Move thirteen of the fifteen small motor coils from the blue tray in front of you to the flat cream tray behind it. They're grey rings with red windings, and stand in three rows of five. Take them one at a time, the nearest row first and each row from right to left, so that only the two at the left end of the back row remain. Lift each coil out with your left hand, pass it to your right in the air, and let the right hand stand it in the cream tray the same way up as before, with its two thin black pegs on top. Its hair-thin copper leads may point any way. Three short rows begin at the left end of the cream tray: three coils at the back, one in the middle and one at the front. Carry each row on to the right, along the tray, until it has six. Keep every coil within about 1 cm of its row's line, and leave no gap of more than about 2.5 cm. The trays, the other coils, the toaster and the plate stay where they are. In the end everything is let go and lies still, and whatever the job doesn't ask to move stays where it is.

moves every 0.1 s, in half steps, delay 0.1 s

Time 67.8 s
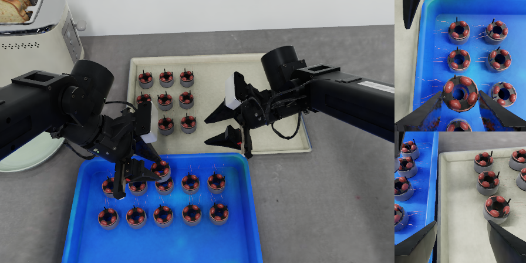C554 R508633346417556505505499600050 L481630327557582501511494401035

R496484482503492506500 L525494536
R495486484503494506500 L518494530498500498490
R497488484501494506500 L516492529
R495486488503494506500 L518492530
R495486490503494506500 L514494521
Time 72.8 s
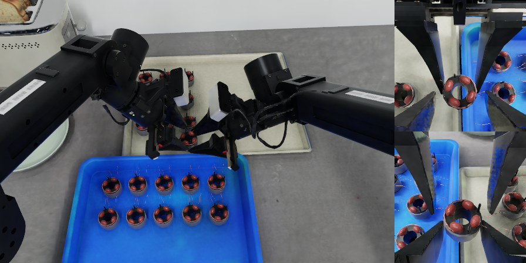C554 R501632339416554500499498600035 L491629342558582500510493401048

R527502560500514498490 L466480493
R516508544498512498490 L476482494
R512518545496522498490 L492492473
R507516563496532498490 L502500452
R507514557498526496490 L507494464
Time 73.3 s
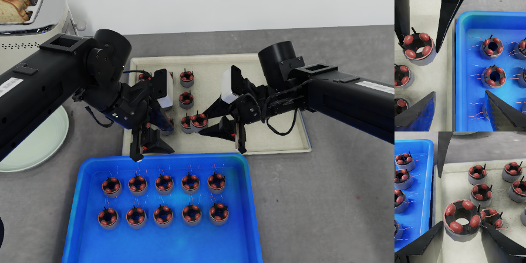C554 R505631349416553510510497599035 L485628338557582499511491401048

R511514561498528496490 L519498469506500499500
R510514571498534498490 L528508458
R507514557498528498490 L525506468
R509514561498530498490 L525506470
R510512573498536498490 L523510462
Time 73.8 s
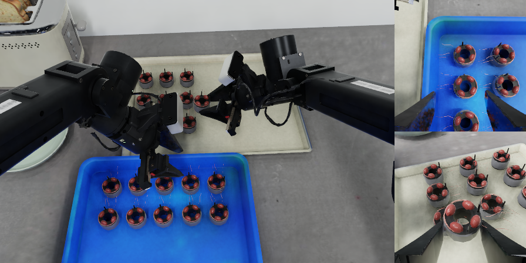C554 R505632362419553527530497595035 L490630328558582499510492401048

R509512559498530496490 L521506470
R511514561498530498490 L524504472
R512514571498534498490 L521508468
R511516559498528498490 L516506475
R512514553498528498490 L518502481
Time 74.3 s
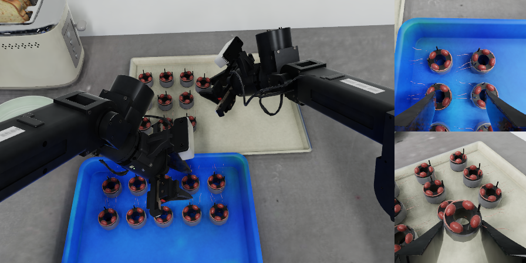C554 R506633375427553543549498587035 L494633319557582499510492401048

R512512553500528498490 L513502485
R512512553500528496490 L513504483504498498500
R507512537500520498490 L511500491
R506512529498516498490 L508498495
R504512528498516498490 L506498495
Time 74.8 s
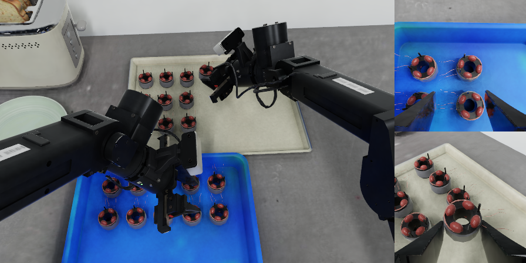C554 R507633385435554554562498578035 L497635314558582500511492401048

R506512527500516496490 L507498493
R506514523500514496490 L506498495
R504514520498512498490 L506498497
R504514520498512498490 L506498497
R504514520498512498490 L506498495
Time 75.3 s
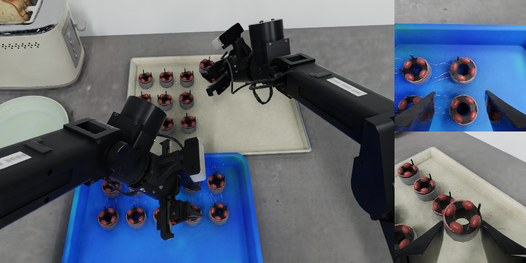C554 R507633389439554558568498573035 L498635312558582500511493401048

R506514521500512496490 L506498495
R505514514498510496490 L504496498
R503512508498508498490 L502496502
R504512504 L502494504
R504512504 L502496504
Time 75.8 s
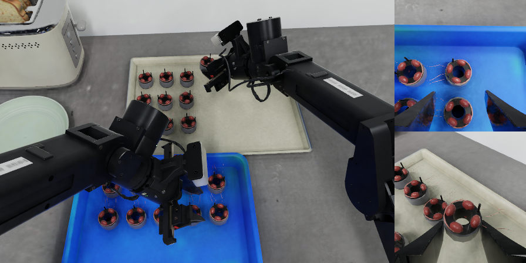C554 R507634392442554560571498571035 L499636310558581500511493401048

R503508506 L500496504
R503506506 L502494504
R502506504 L502496502
R500506502
R500506500
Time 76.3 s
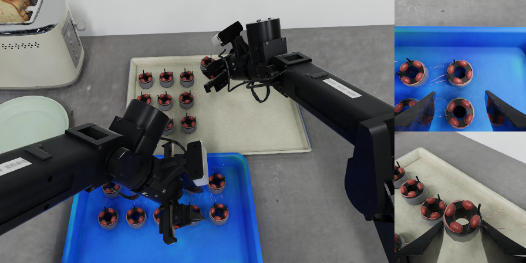C554 R507634392443554562572497569035 L499635311558582501511494401048

R502504500
hold
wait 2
R500514500 L510512501
R500528502 L520524500500498502500
R500540500 L530540500
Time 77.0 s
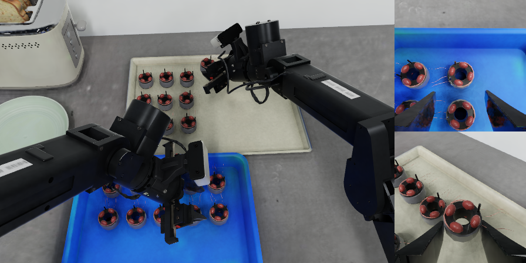C554 R507636392443554562572497569035 L500636311558581502511495401048

R500546500 L534550501
R498534502 L526542502
R498524502 L518532501
R498510502502500500516 L508518503498500500472
R498502500502498500516 L504510502498500500472
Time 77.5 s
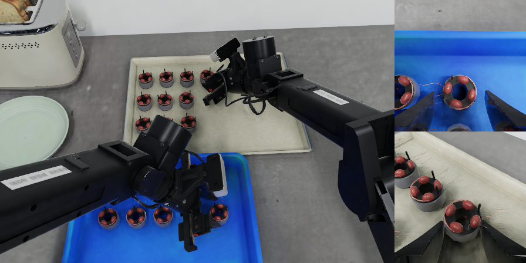C554 R507645392443555562572497569037 L506644311557582502512495401043

R500504498500498500512 L502506500498500500484
R500506496 L500504500498500500487
R500506496 L500504500498500500487
R500506496 L500504500498500500487
R500506496 L500504500
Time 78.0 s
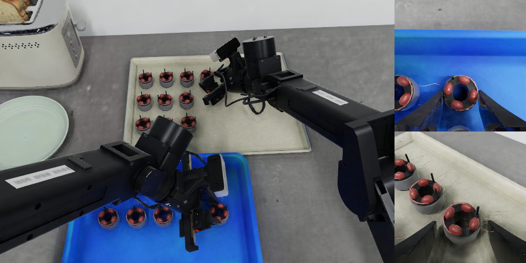C554 R507644393443554562572497569050 L506644311557582502512494401034

R500506496 L500504500
R500504498
R506488495 L500494500
R511472491 L500482500
R516448473500494500500 L500460500
